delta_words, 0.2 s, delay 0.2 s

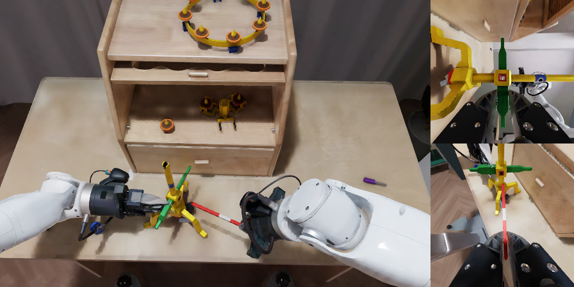R 61 725 231, -45 87 21, 42 0 91, 6. L -119 730 275, 100 1 -7, 1 -100 1, 20. Camera 861, 0 85 52, 100 0 0

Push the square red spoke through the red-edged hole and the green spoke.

R left 12 up 3 away 2 ccw 1 close 6 L tipaway 0 close 20
